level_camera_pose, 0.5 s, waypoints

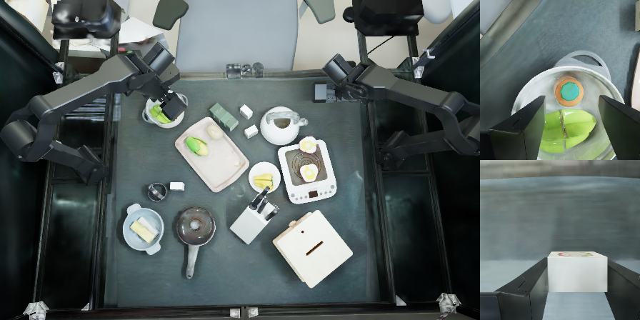R 307 950 417, 0 94 33, 100 0 1, 32. L -217 900 389, 19 96 18, 66 0 -75, 41. Camera 1000, 0 98 21, 100 0 0
R577737354500594533600500501032 L446725347519596518566500425041

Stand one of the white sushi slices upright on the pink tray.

R577731355499594533600500502023 L446725347519596518566500425042
